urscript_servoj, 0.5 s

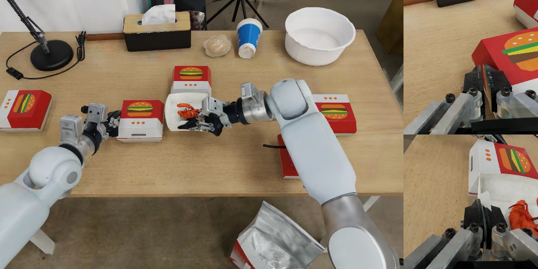R joints -119 -71 79 41 103 -2 -75, 662 11 80, 12 88 -47, 98 -3 20, 3. L joints -76 -46 100 -87 -131 24 -16, 735 191 60, 87 -24 -43, -27 -96 -1, 3. Camera 151 -33 761, 58 -1 -82, -3 -100 -1
servoj([-2.0762, -1.2433, 1.3831, 0.7136, 1.7941, -0.0380, -1.3071]) # right
rq_move(247) # right
servoj([-1.3290, -0.8114, 1.7505, -1.5137, -2.2863, 0.4161, -0.2870]) # left
rq_move(247) # left

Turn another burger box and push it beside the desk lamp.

servoj([-2.1256, -1.1909, 1.4154, 0.8140, 1.7388, 0.0132, -1.2284]) # right
rq_move(251) # right
servoj([-1.3765, -0.7115, 1.7732, -1.3828, -2.1423, 0.4974, -0.0717]) # left
